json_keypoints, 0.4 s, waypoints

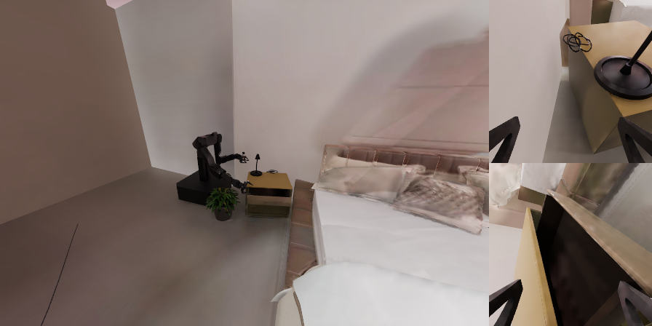R 677 -314 350, 87 27 -42, -28 -45 -85, 97. L 448 229 458, 93 0 -37, 0 -100 -1, 99. Camera 1076 -1603 1139, -32 88 -34, 94 34 0
{"right": {"points": [573.0, -345.7, 400.6, 693.1, -287.3, 399.8, 660.8, -340.1, 300.1]}, "left": {"points": [336.5, 229.0, 502.7, 447.9, 169.6, 457.9, 448.1, 288.7, 458.8]}}

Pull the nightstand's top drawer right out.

{"right": {"points": [570.5, -361.4, 382.7, 701.6, -334.5, 377.8, 652.1, -373.0, 277.2]}, "left": {"points": [336.5, 229.1, 502.7, 448.0, 169.8, 458.0, 448.1, 288.8, 458.8]}}
